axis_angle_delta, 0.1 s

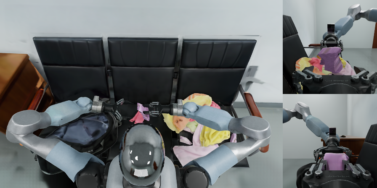R 392 19 352, 0 100 -1, 100 0 -1, 38. L 389 69 331, -1 -99 -17, -100 1 0, 103. Camera -110 -7 1231, 57 3 -82, 4 -100 -1

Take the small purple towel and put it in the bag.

right position: 0.1 0.0 0.2; rotation: 0.78 -0.46 -0.41 0.3; gripper: 0.0
left position: 0.3 0.1 0.0; rotation: 0.10 0.02 1.00 0.6; gripper: 10.3
